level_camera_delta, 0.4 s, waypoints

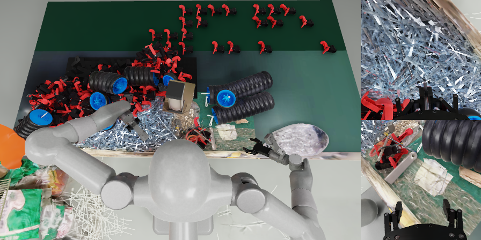R 388 1151 210, -68 56 48, 65 15 74, 71. L -284 1130 314, 2 100 0, -71 1 -71, 5. Camera 1281, -1 95 30, 100 1 0

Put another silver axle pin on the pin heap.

R500500500500500500500 L500555498499500500496
